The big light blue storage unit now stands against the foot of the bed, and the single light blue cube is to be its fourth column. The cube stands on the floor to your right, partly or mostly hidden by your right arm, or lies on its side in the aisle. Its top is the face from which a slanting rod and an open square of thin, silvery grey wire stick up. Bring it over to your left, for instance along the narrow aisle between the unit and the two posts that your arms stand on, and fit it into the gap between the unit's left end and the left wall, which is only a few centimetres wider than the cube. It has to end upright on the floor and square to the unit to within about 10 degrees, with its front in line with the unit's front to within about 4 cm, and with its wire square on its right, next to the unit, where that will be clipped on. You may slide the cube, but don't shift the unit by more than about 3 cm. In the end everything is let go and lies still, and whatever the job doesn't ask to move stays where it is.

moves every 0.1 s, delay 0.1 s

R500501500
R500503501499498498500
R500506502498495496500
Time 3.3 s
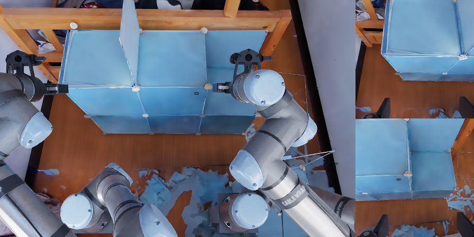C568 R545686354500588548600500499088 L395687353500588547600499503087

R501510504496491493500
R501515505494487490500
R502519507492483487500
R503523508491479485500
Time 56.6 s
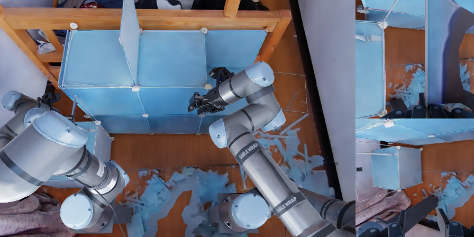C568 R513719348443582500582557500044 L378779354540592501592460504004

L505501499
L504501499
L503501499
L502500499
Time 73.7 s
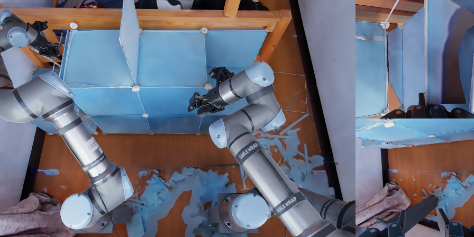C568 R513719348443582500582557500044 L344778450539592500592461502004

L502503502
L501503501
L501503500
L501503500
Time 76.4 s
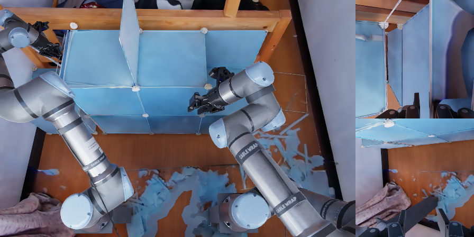C568 R513719348443582500582557500044 L345779451539592501592461503016

L477445492
L475440484
L477441475
L477439470
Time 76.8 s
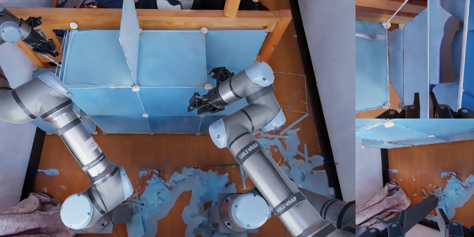C568 R513719348443582500582557500044 L340769449539592500592461503016

L478439467
L478441466
L484455474
L489469482
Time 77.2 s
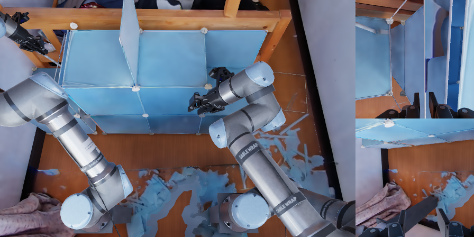C568 R513719348443582500582557500044 L335755442539592501592461503016

L494481490
L497488495
L499492498
L500494499
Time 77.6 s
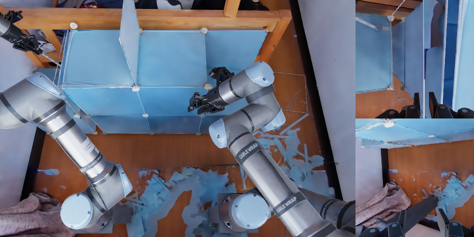C568 R513719348443582500582557500044 L333750438539592500592461503016

L500497500
hold
hold
L501502501
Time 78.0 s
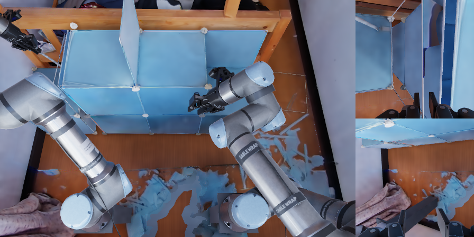C568 R513719348443582500582557500044 L333748438539592501592461503016

L500502501
L500502501
L501502501
L501502501
L501502501
L501502500
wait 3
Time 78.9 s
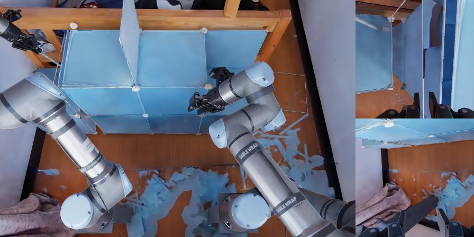C568 R513719348443582500582557500044 L333749438539592501592461503016

hold
hold
hold
hold
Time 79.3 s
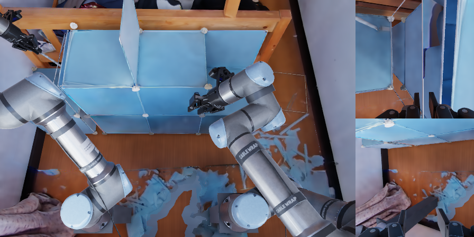C568 R513719348443582500582557500044 L333749438539592501592461503016

hold
hold
hold
hold
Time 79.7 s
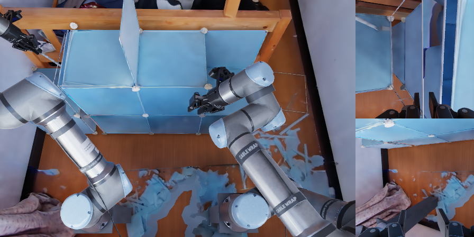C568 R513719348443582500582557500044 L333749438539592501592461503016

hold
hold
hold
hold
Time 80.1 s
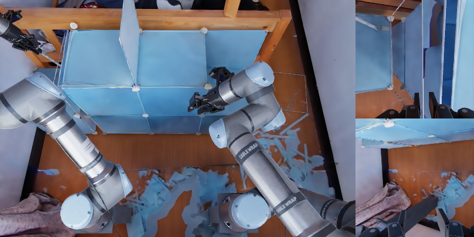C568 R513719348443582500582557500044 L333749438539592501592461503016

done
